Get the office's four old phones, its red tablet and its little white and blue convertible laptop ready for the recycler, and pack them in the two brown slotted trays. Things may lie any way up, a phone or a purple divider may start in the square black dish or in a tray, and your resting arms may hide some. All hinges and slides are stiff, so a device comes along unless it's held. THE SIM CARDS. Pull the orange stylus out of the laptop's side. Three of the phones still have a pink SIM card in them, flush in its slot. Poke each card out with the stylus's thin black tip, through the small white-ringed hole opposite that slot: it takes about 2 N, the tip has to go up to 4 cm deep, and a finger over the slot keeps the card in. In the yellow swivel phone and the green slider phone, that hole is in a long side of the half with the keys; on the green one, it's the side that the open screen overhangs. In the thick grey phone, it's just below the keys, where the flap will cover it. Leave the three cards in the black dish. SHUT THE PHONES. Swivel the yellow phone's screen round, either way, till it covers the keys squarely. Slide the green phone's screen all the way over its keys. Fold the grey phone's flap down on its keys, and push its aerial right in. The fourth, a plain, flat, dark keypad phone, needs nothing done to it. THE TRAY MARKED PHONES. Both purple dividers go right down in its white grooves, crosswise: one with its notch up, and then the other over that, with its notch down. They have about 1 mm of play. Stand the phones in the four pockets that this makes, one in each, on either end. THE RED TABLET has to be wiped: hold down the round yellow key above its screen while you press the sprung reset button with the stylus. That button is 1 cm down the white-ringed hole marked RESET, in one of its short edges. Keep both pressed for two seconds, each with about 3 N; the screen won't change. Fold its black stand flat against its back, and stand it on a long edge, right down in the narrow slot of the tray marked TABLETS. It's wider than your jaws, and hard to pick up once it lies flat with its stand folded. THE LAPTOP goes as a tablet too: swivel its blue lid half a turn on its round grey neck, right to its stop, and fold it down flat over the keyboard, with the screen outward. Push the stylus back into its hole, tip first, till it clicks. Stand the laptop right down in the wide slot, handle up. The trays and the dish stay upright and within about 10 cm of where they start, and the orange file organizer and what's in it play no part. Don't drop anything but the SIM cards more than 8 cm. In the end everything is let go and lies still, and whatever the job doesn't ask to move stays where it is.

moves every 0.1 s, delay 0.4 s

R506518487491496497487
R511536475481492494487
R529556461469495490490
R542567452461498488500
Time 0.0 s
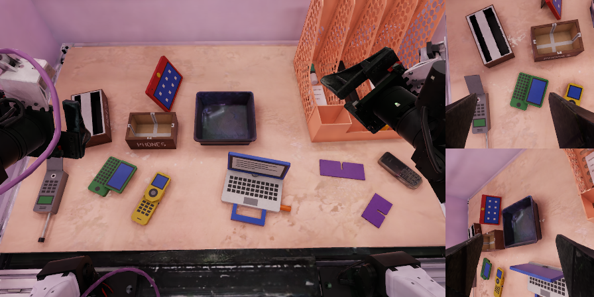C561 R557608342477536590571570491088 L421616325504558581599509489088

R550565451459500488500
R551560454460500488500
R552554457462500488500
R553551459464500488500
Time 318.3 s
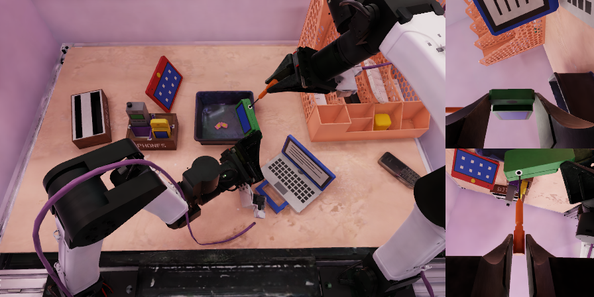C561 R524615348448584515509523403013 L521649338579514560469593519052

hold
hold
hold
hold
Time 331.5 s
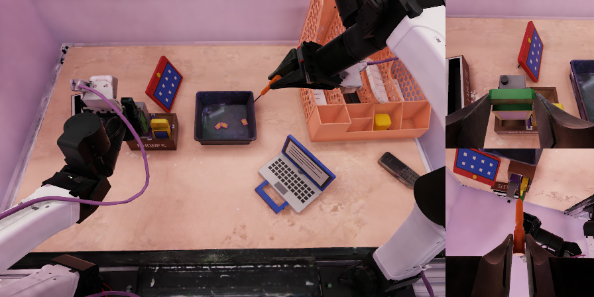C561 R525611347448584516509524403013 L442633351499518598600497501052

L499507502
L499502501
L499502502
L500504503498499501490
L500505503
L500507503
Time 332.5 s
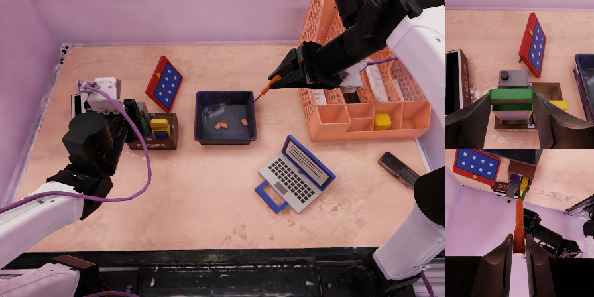C561 R525611347448584516509524403013 L441637351499522598600499502052

L502504501500500501490
L502506500
L502507500
L502506500
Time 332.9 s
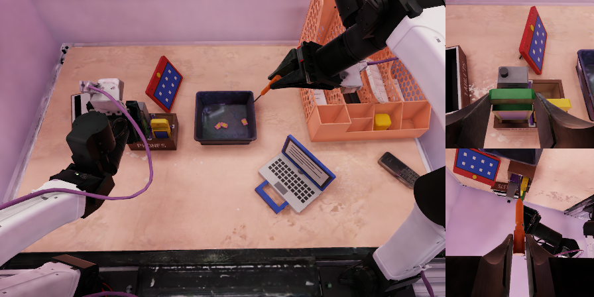C561 R525611347448584516509524403013 L441639352498524597600499502052

L502507499
L502506499
L502505500
L502505500
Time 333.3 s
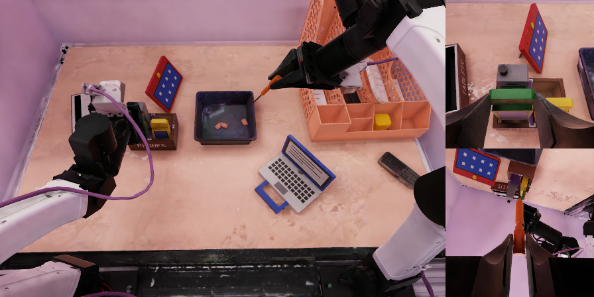C561 R525611347448584516509524403013 L441642352498525597600499502052

L503506500502501502490
L503505500
L503506500
L503504500
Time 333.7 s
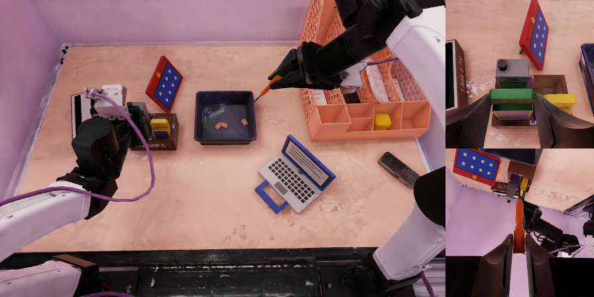C561 R525611347448584516509524403013 L441644352498525597600499502052

L503503500
L503505500
L503505500
L503504500
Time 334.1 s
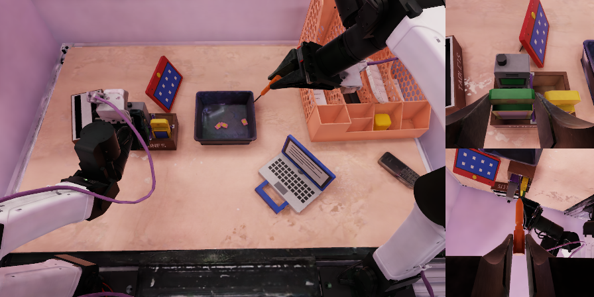C561 R525611347448584516509524403013 L441647352498525597600499502052

L503503499
L503503498
L503503498499501503490
L503503498499501503490
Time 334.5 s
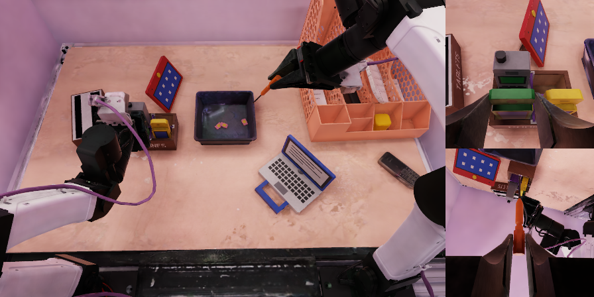C561 R525611347448584516509524403013 L441648352499523597600499502052

L503503498499501503490
L503503498499501503490
L501503499499500503490
L500503499
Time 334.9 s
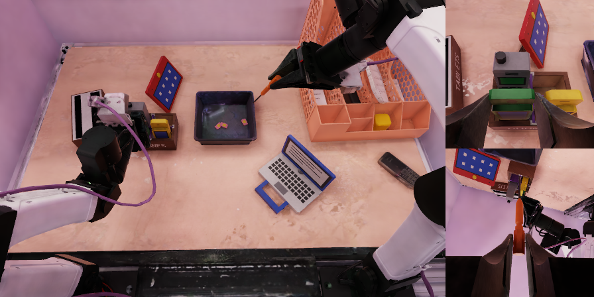C561 R525611347448584516509524403013 L441648352499522597600498502052

L500503499
L499503499
L499503499
L499503499
L499503499
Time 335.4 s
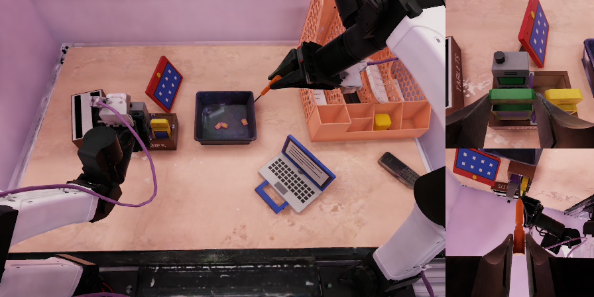C561 R525611347448584516509524403013 L442648352499522598600500501052

L499503499
L499503499
L499503499
L499503499
L499503499
L499503499
L500502499
L500502499
L500503499
L499502500
L499502500
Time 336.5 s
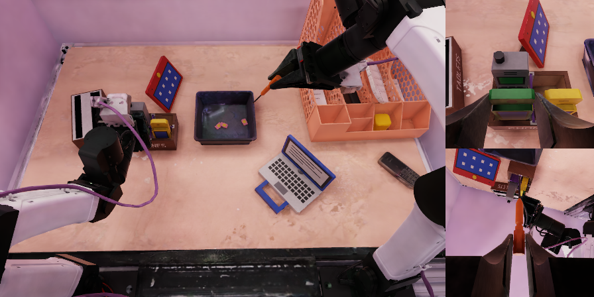C561 R525611347448584516509524403013 L442648352498522598600501502052

L500502499
L500502499499500500514
L500502499499500500509
L499502500499500500508
hold
L502496501
L503495501
L498499492499498500500
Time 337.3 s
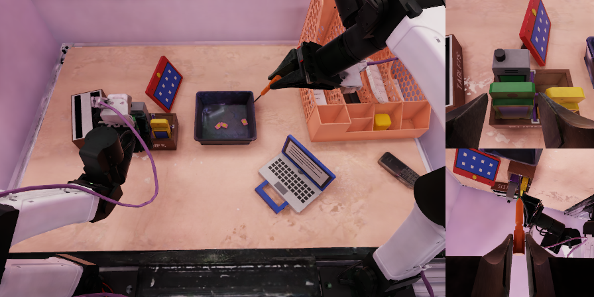C561 R525611347448584516509524403013 L442650351497524597600502502061

L493503482497496501500
L496506466494499502500
L502506454492503502500
L509493469489508499500
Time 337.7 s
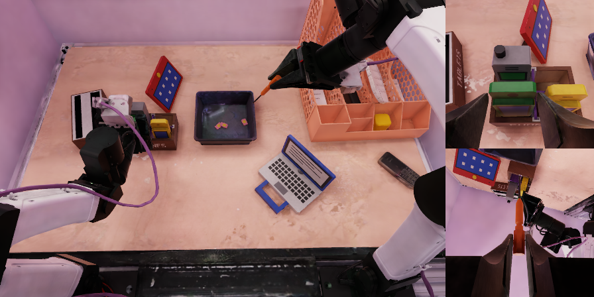C561 R525611347448584516509524403013 L441650351497525597600502502060

L513481488486512496500
L515470513482514492500
L517462528479516488500
L517460540476516484484
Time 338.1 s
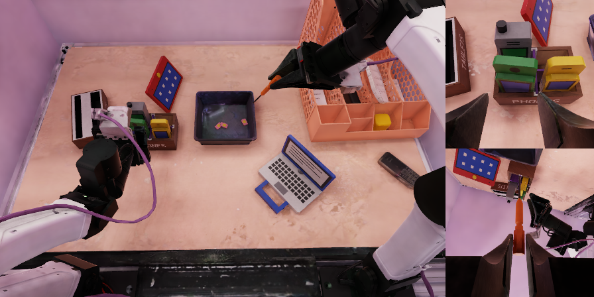C561 R525611347448584516509524403013 L442651342498529596600505500060

L518465546473516482484
L516478554471515478488
L514486560472514475500
L511504562474512474500
